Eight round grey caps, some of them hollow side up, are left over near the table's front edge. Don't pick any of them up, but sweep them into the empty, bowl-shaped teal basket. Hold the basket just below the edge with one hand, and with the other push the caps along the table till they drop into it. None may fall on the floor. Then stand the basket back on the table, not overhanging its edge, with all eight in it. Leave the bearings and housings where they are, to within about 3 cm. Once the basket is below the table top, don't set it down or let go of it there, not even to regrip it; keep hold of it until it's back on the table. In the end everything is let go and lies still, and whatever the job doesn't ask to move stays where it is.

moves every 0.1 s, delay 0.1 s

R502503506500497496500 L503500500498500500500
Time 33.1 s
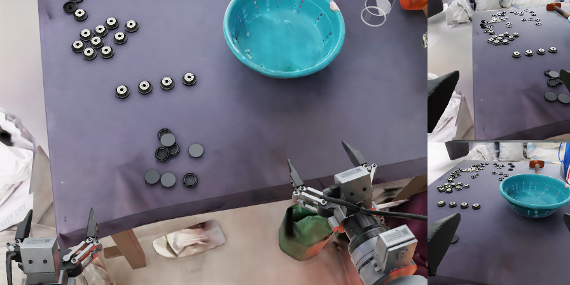C564 R545696344469525592595499532099e601680193 L443706321499525597600501501099e447683161

R503506512500494491500 L505500500497500500500
R508510522500490484495 L509498501496501500490
R509513528500487480495 L511499501494501500490e490503507
R512513533501486477493 L515498502493501500483e488505510
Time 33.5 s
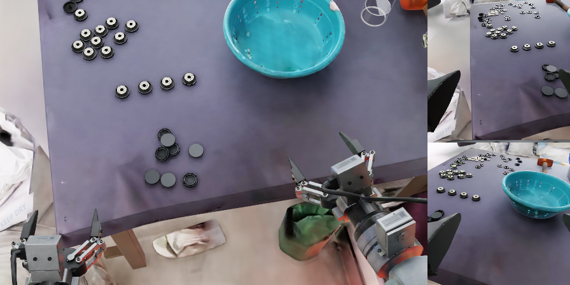C564 R545699349463530588589485543097e609680202 L445707321500531595600500500094e447684162

R512514533501485477495 L518497502492502500489
R512515533501485477494 L520497502491502500482
R512517533500486477495 L521496502490502500487
R511517532500485477494 L523496502490502499480
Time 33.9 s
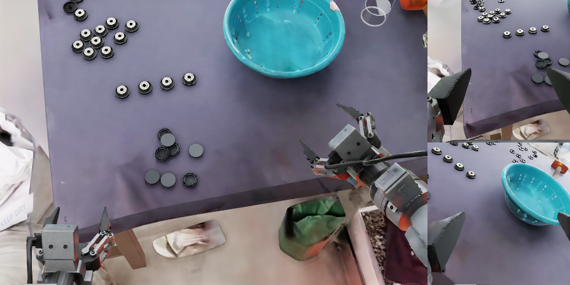C564 R549705362457542580569458559089e625677225 L452708321501544590600500498075e440686169

R511516533500485477495 L522496503490501500486e384480561
R512516533500485477494 L521500501488503503479e385471578
R511516533500485477495 L523500500487503502486e417474583
R511516533500486477494 L520498501489503502480e449480576
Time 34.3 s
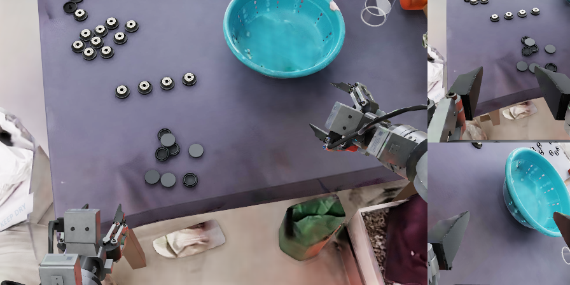C564 R552711374456556570537440571083e634669247 L461708321504558581600498497052e411683190

R511516533500486477500 L520496503490503501487
R511516533500485477494 L518498503491502501483
R512516533500485477495 L516497504493502501490e492494549
R512516533500486478494 L513499502494501501488e495494539
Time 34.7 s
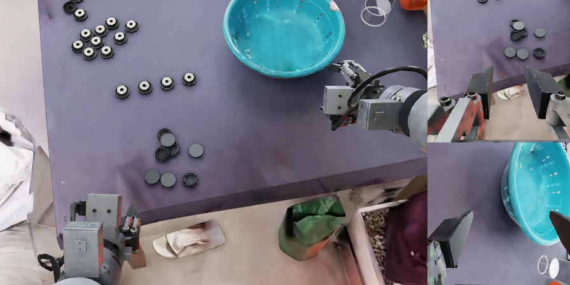C564 R556717387463569562499433574076e633664267 L468707321506570571600497494032e399678215

R510515531500487479500 L509499503495501501493
R508512525499490483500 L509500502496501500492
R506509519499492488500 L506500502497500500500e495492520
R504505510500496494500 L503500501e493490514
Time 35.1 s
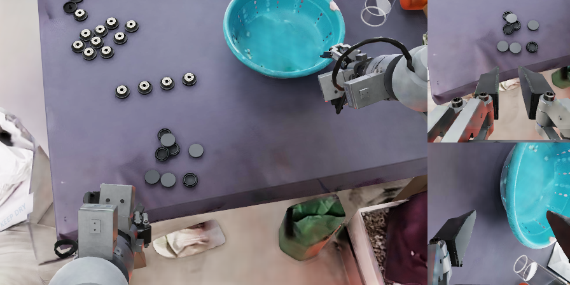C564 R559722398472578557469437571072e627662280 L473707321507575566600497493021e398677226

R503503503 L498499502
R501502500
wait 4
R497510506
R494518512
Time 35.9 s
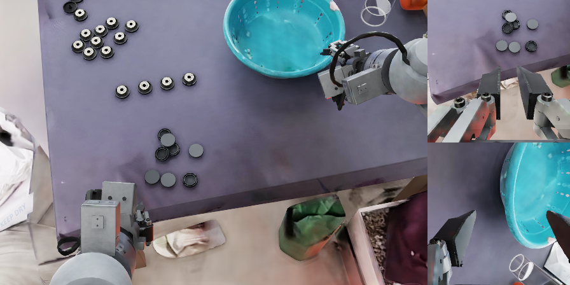C564 R560724400474578556465438570072e624662283 L473707322506575565600497494019e397675229

R492525515499501500488
R493526517499501500488
R493527517500501500478
R495526517500501500485
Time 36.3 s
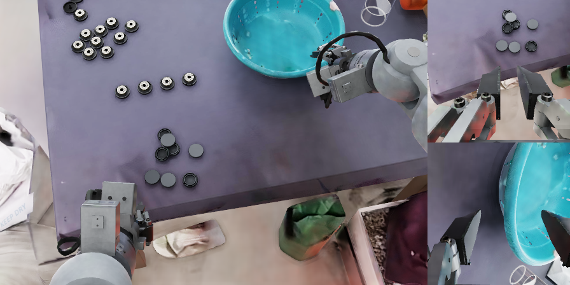C564 R556733406474578556465438570060e618666288 L473707322506575565600497494019e397675229

R495523514499500500481
R496520514499500500488
R499511508500501499460
R501505502500501499460
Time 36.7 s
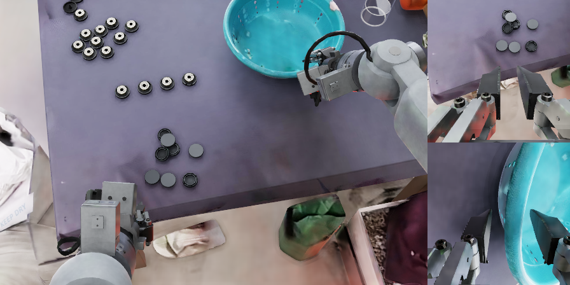C564 R554741411474578556465438570034e611668292 L473707322506575565600497494019e397675229

R501500500500500500471
R501501499499500500487
R501500500500500500487
R501500500500500500487
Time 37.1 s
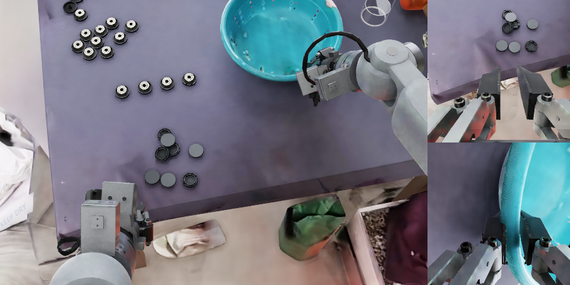C564 R554741412474579556465438570014e610668292 L473707322506575565600497494019e397675229

R501491500
R501481500
R500471502
R498466504
R498477503
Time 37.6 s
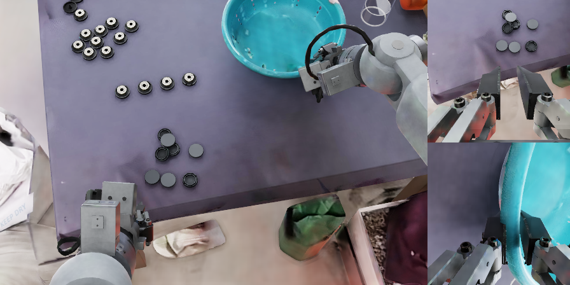C564 R555736411475579555465439571014e612667292 L473707322506575565600497494019e397675229

R499489502
R500497501
R501498501
R501498501
R501497501
R501497501
R500498501
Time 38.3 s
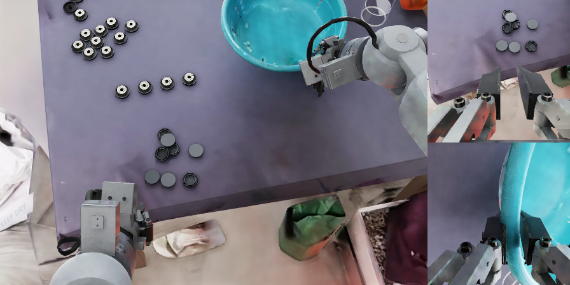C564 R554732411475579556465438571014e613666292 L473707322506575565600497494019e397675229

R499498501
R499498501
R500498501
R500498501
R499498501
R499498501
R500498501
R500498501
R499498501
R499498501
R499498501
R499498501
R499498501
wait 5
R496500487500497500490
R493500474499494500490
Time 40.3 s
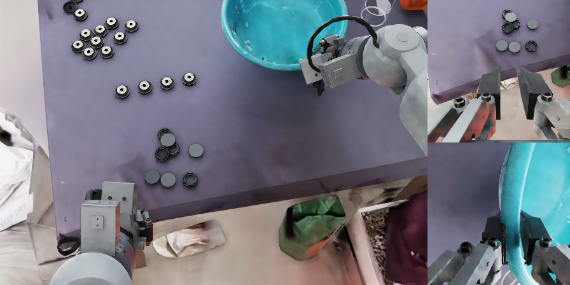C564 R554731411474578556465438570014e614666291 L473707322506575565600497494019e397674229

R488501454499490500490 Le489485509
R483501442499487500490 Le486480512
R479501434499485500490
R477499433499485500490
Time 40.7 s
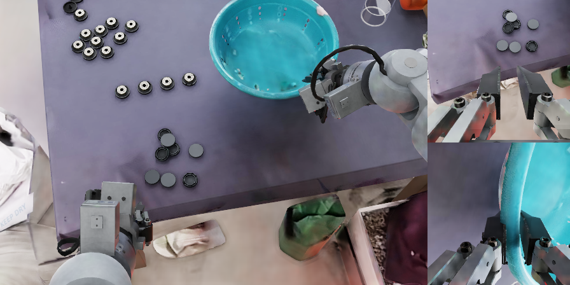C564 R550731393467579551456439566014e622665283 L472707322506575565600497494019e393670232

R478498433499485500490 Le491485509
R477499432499485501490 Le489480512
R478500431499485501490
R479500431499484500490
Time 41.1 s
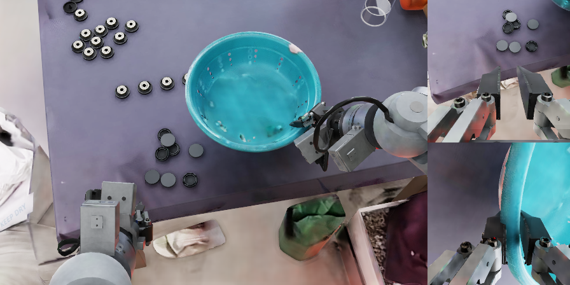C564 R542731367457580542443440556014e633660272 L472707322506575565600497494019e391665235

R479499431499484500490 Le493486508
R479500431499485500490 Le491482511
R478501429498485500490
R478501429498485500490
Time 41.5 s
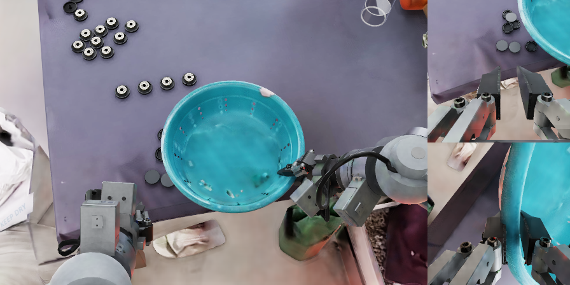C564 R535730341449580531433440544014e640654265 L473707322506575565600497494019e389661238

R479501430498484501490
R479501429498484501490 Le495486508
R481508432498484500490 Le494483509
R480515433498484500490
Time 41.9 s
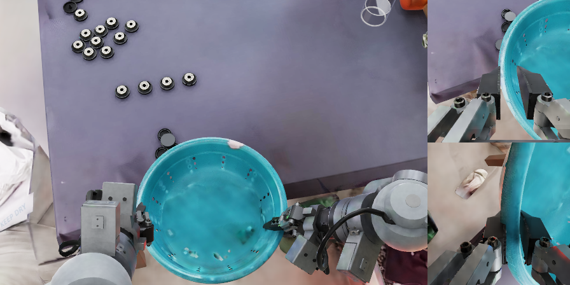C564 R528731315444580519425441529014e643650260 L473707322506575565600497494019e388659239

R485531445498487500490 L501506511500499500500
R487541455498491501490 L501513522500497500500
R494555470498494500490 L501523540500493500500
R498562478498495500490 L500530551500491500500e523513534
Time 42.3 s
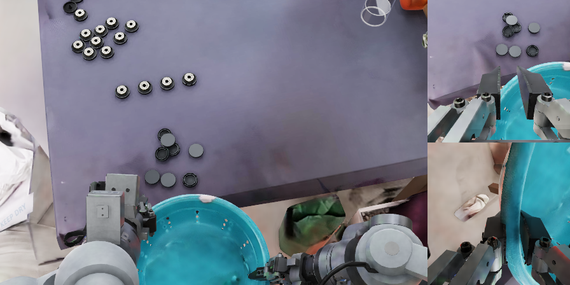C564 R522743296441580509422440517014e641655256 L473710328505575566600497497019e390659244

R502564488498498499490 L499534558500490501500e527513537
R504564492 L496534560500490502500
R503556497 L498535560499490501500
R503549499 L496536560499490501500
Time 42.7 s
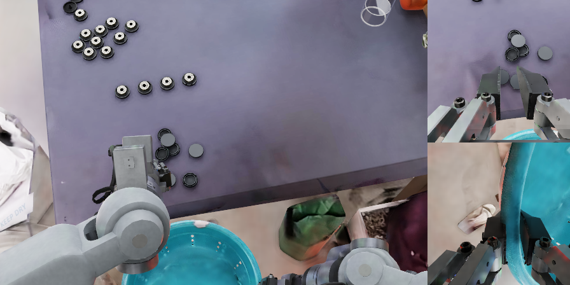C564 R522765293440580507421440514014e635666254 L475723350497575566600497509019e401665258

R500532512 L496536561500490501500
R498518524 L494536560500489501500
R495506537 L494535558500489501500e547514526
R495503542 L494534556499490501500e550512525
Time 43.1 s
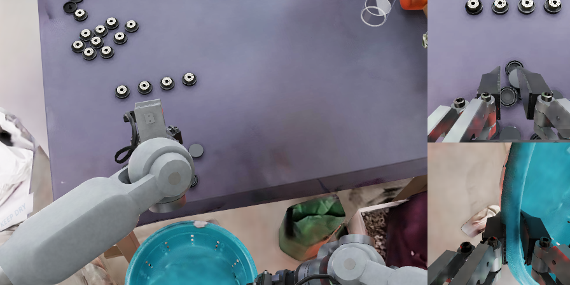C564 R520776299441580505421441515014e629673256 L476736375488575565598497521019e416670271

R495501540 L494538540498492501500
R496502536 L492539527499494501500
R498502519 L491535513499496501500
R500502506e500497510 L494530504
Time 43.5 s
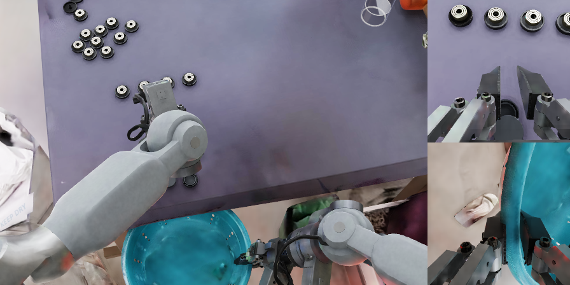C564 R518776314441580506421441515014e623676262 L476749390483575564595496530019e432673278

R502503497e503494508 L497525499
R502502497 L499521498
R502502498 L499512499
R501502498 L500507497
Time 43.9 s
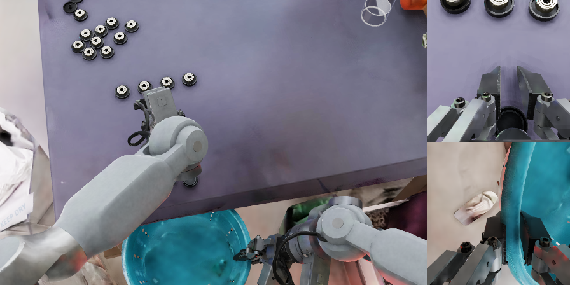C564 R518776314441580506421441515014e623676265 L475756392482575564595497531019e435674278

R501502498 L499507496
R501501498 L499507495
R501501498 L499507495
R501501498 L499507495
R501501498 L499507495
R501501498 L499507495
L499507495
L499507495
L499507495
L499507495
L499507495
L503505486
L507503477
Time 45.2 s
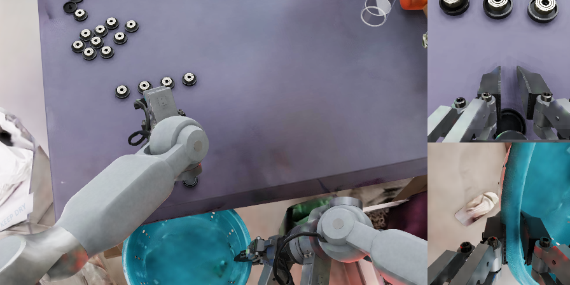C564 R518777314441581506421441515014e623676265 L475756391482575564595497531019e435675278

L514504468
L519504464
L521504462
L520504461
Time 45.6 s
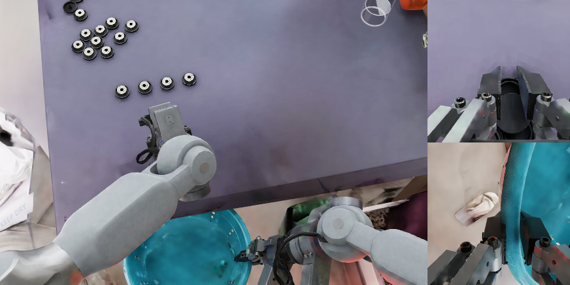C564 R518777314441581506421441515014e623675265 L478756381481575563595498532019e432678273

L520504461
L520504461
L520504461
L519504461
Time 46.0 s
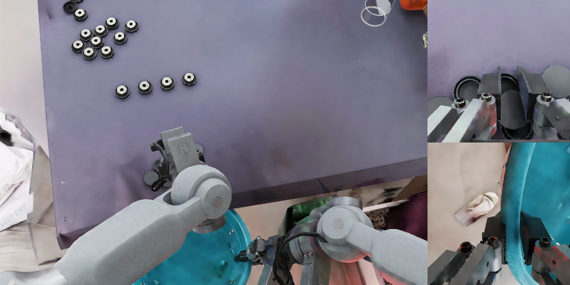C564 R518777314441581506421441515014e623675265 L485756367481575563595497532019e430682268

L519504461
L519504461
L519504461e503515480
L518503461e504516478
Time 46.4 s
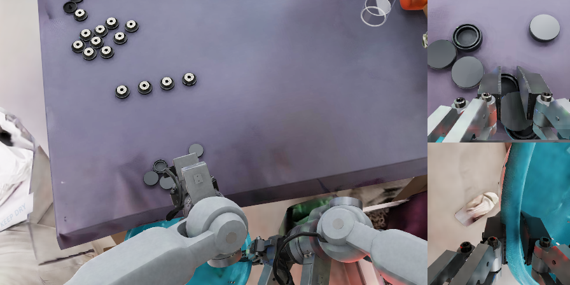C564 R518777314441581506421441515014e623675265 L491756354481575564595497532019e430685262

L518503460
L519503461
L514495471
L510487480
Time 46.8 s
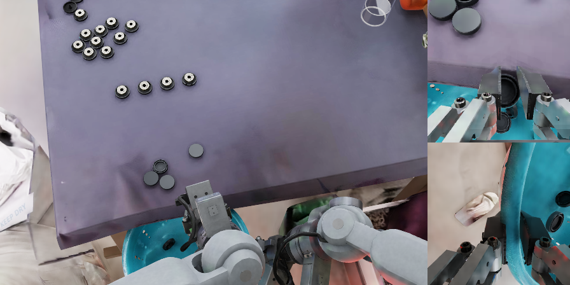C564 R518777314441581506421441515014e623675265 L497756340481575563595498531019e431690256

L503468486500507500500e487501488
L499454486501513500500e474496485
L496454485501516499500
L499460484500518498500
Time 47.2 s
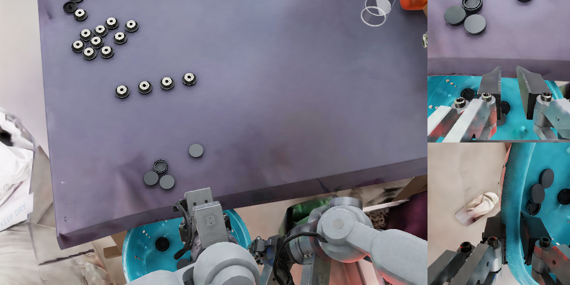C564 R518777314441581506421441515014e623675265 L497745333488576564598499520019e425689252

L499476491501511499500
L502488497501503499500e496500494
L504498499e503504495
hold
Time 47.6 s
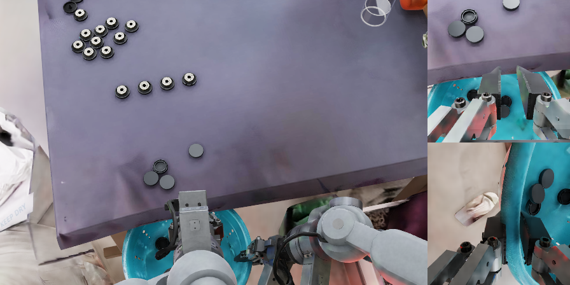C564 R518777314441581506421441515014e623675265 L497737330497575566600498508019e417685249

hold
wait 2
L494502510500499500500
L487505521500497500500
L476509539501494501500
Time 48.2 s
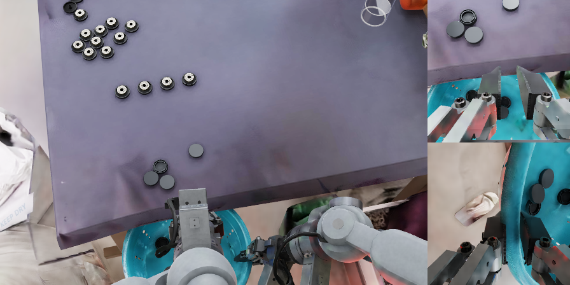C564 R518777314441581506421441515014e623675265 L496737332497576565600497509019e417686250

L469512550500492501500
L465513556500491500500e509500511
L463513558500491500500e512501512
L466517551500491501500
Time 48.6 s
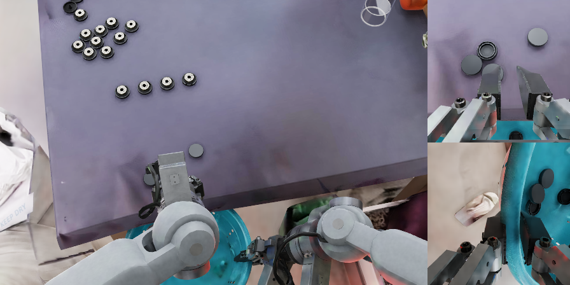C564 R518777314441581506421441515014e623675265 L485741352490575565598497518019e419684254

L469516546500492501500
L478522533500494501500
L484529521500496500500
L493531508
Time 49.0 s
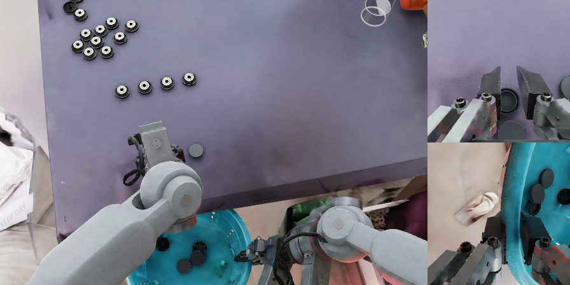C564 R518777314441581506421441515014e623675265 L475748368484575565596497527019e423684259

L495527502
L502516492
L506508484
L511504473
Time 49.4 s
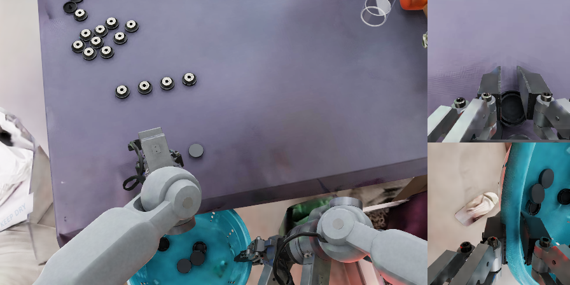C564 R518777314441581506421441515014e623675265 L474756368483575564596497528019e425685259

L514504466
L516504462
L517503462
L517504462e503512477
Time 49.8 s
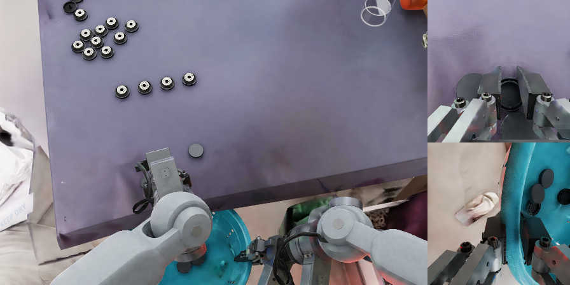C564 R518777314441581506421441515014e623675265 L479756357483574565596497529019e424688253

L517504463e505513476
L516504462
L516504462
L514500467
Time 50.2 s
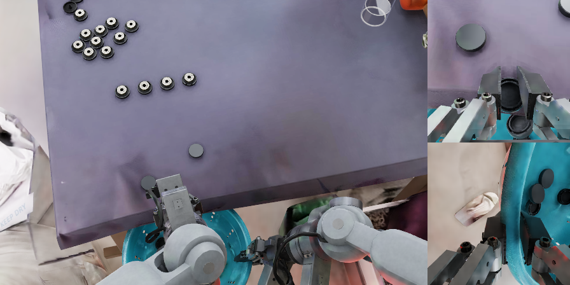C564 R518777314441581506421441515014e623675265 L484756343483574565596497529019e425692245

L513497471e505509480
L509482482499502500500e505507484
L508468491
L513458495501513499500
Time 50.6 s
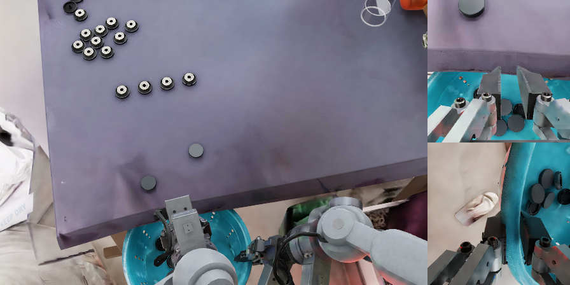C564 R518777314441581506421441515014e623675265 L488753333483576563596499527019e425694238

L520460492501524499500
L516466491501523499500e469483500
L517471492501519499500e476484504
L510484495500510499500
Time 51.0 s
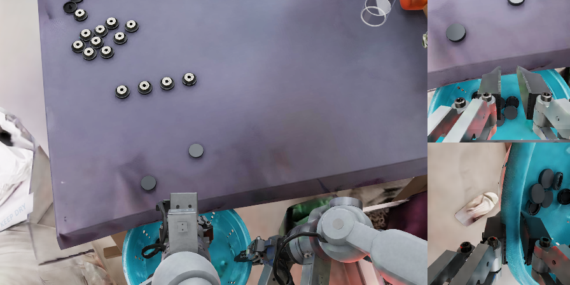C564 R518777314441581506421441515014e623675265 L494739330501576566600498500019e417689239

L503493500500503500500
L502499500
hold
hold
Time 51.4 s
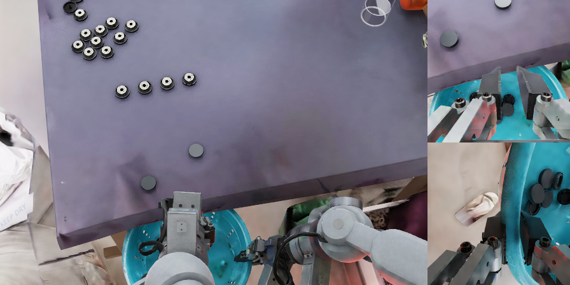C564 R518777314441581506421441515014e623675265 L495737329505576565600498495019e414687240

hold
L501502513
L501505527
L500508548
L499512561e510488541
